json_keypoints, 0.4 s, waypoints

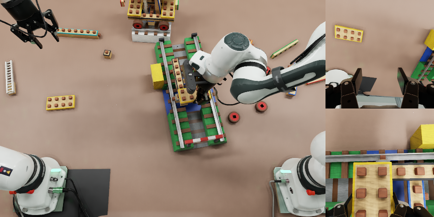R 310 -102 123, -5 25 -97, 99 16 -1, 64. L 415 424 340, -23 -23 -94, 35 -93 14, 61. Camera -93 19 1035, 35 1 -94, 0 -100 -1
{"right": {"points": [316.8, -131.8, 239.3, 268.8, -108.6, 123.8, 352.1, -94.9, 122.8]}, "left": {"points": [443.0, 451.3, 452.9, 429.1, 386.3, 345.2, 400.7, 461.2, 334.0]}}

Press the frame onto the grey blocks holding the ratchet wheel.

{"right": {"points": [319.6, -125.5, 237.3, 290.4, -96.1, 122.6, 333.7, -88.1, 122.1]}, "left": {"points": [443.1, 451.3, 452.9, 429.2, 386.1, 345.2, 400.7, 461.4, 333.9]}}
